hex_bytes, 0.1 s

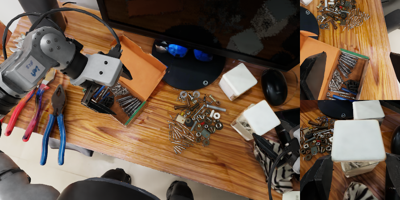R 264 578 102, -44 52 73, 87 3 50, 63. L -63 522 166, 65 71 -26, -36 -2 -93, 79. Camera 669, 0 96 28, 100 0 0

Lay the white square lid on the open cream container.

7FD8047FD800800800B7D8057FE8017E7801804000
